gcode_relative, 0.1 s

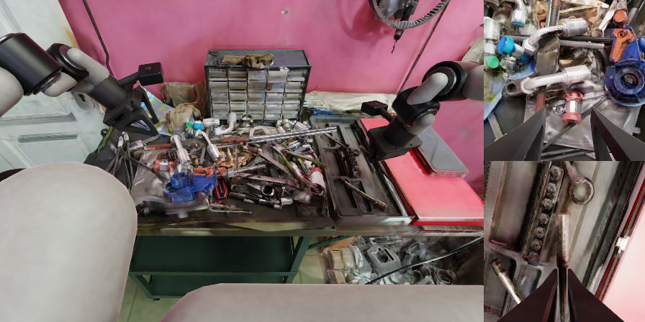R 495 -271 83, 22 6 -97, 28 -96 0, 9. L 495 260 180, 17 -50 -85, -98 -21 -7, 39. Base. Camera 65 61 505, 70 0 -71, 1 -100 0

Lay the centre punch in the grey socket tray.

T1 G91 G1 X-2.7 Y-3.2 Z-14.7 A-0.3 B0.7 C-1.2 S0.0
T2 G91 G1 X0.1 Y-1.1 Z0.3 A0.8 B-0.6 C-1.6 S27.3
